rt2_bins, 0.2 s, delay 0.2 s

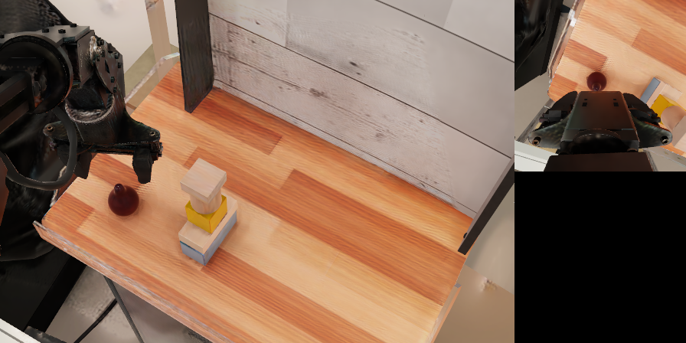R 240 125 90, 2 -1 -100, 43 -90 1, 52. Camera 29 -154 631, 43 25 -86, 50 -86 0

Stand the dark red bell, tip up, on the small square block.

0 128 129 123 127 127 131 16
